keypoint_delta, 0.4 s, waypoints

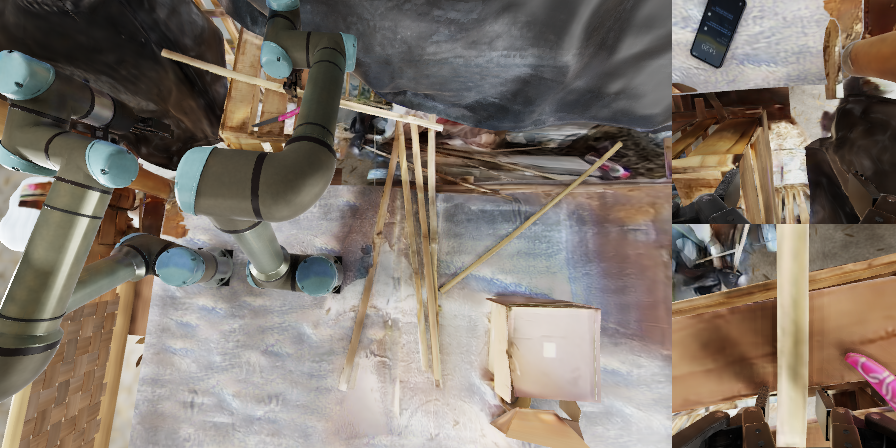R -162 810 599, -7 100 -3, -27 -5 -96, 41. L -526 670 371, 3 98 20, -99 0 15, 87. Camera 984, -3 99 16, 100 3 0

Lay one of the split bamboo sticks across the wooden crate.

R503442487498500497501500505 L500500500496501500505500499
